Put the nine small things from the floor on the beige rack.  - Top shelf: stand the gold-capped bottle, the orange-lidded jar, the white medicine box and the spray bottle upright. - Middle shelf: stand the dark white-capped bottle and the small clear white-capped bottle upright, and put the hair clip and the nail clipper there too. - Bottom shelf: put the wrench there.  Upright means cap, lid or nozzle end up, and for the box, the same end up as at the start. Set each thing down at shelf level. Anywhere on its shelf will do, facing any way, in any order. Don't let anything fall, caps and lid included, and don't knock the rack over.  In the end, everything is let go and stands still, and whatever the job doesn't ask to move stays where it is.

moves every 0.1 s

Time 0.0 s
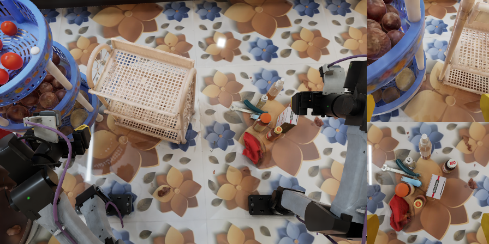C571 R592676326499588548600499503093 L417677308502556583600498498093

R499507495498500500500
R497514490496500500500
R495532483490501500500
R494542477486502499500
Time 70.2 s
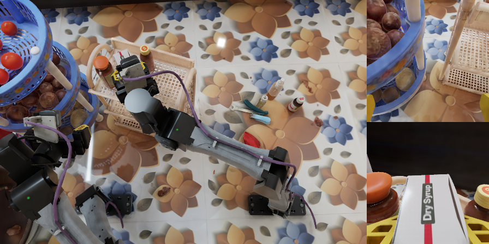C571 R459655342458511590591498542039 L417677308502556583600498498093

R508493495
R500500500
hold
hold
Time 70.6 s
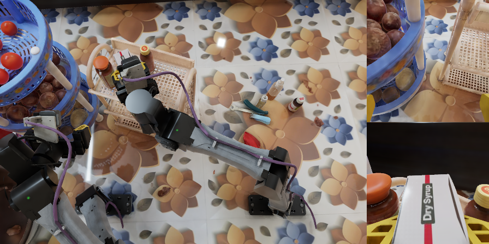C571 R460655342458510590591499542039 L417677308502556583600498498093

hold
R500500500500500500522
R500499500500500500522
R500499499500500500514
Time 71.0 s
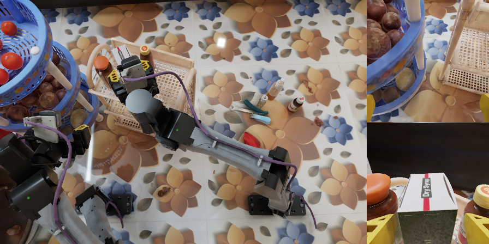C571 R460655342458510590591499542060 L417677308502556583600498498093

hold
hold
hold
R504494489500500499500
R508488479
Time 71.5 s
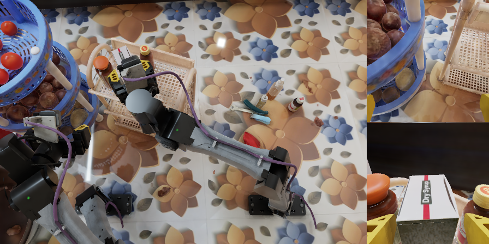C571 R460655342459510591591499541060 L417677308502556583600498498093

R514482467
R521474457499499500500
R536465446497496499500
R550460443496495498500
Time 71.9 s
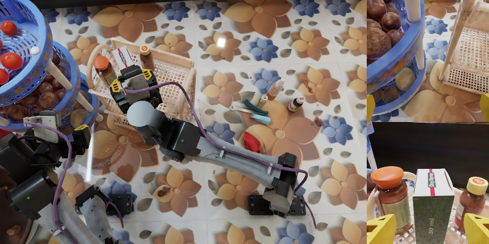C571 R464651332458512590590497543060 L417677308502556583600498498093

R568471454493491492495
R577486466490487486495
R580509478486480479490
R579526487483475474491
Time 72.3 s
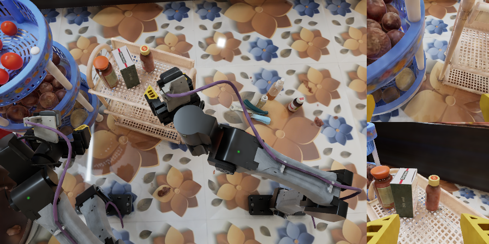C571 R488641324451520585586494551051 L417677308502556583600498498093

R578542491482472471495
R574551486480469470500
R570556479479469473500
R568557475478469477500
